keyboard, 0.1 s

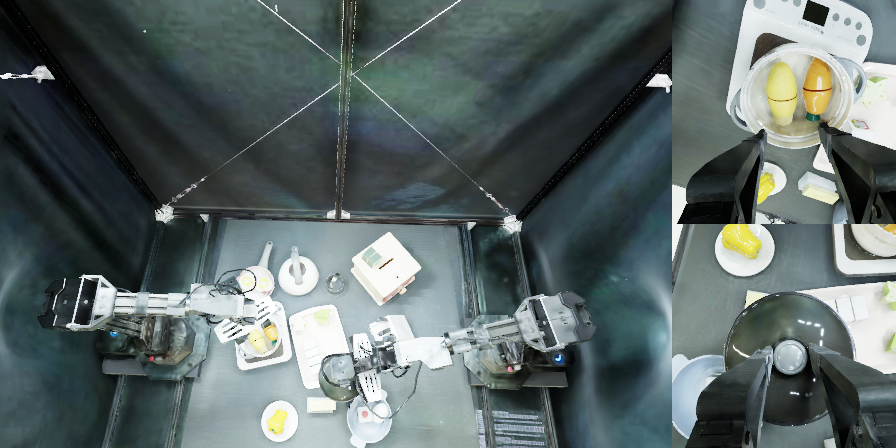R 34 1072 103, -59 80 -12, -20 0 98, 26. L -198 1090 216, 0 100 0, 84 0 55, 40. Camera 1241, 2 90 44, 100 -2 0

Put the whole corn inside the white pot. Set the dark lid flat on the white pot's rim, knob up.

R> a12 r1 w8 e1 x5 L> a4 r6 w13 x1
